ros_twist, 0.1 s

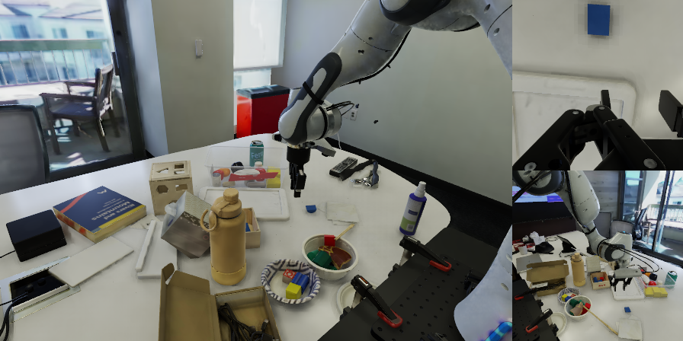R 606 -167 110, -2 -1 -100, -82 57 1, 51. Camera 31 519 634, 67 -59 -46, -65 -76 3

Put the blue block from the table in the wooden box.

twist: {linear: {x: -0.012, y: -0.115, z: -0.035}, angular: {x: 0.00, y: 0.00, z: 0.00}}
gripper: {position: 0.045}
